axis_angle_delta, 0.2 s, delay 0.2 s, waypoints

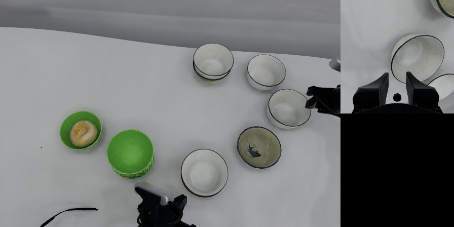R 519 -356 97, 25 19 -95, 18 95 24, 27. L 245 -30 49, 65 -49 -58, 29 87 -40, 0. Camera 163 -7 751, 40 4 -91, 11 -99 0

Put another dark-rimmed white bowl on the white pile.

right position: -1.0 -0.6 -3.0; rotation: -0.11 0.97 0.22 2.4; gripper: 2.8
left position: 0.0 0.0 0.1; rotation: -0.83 -0.45 0.32 0.6
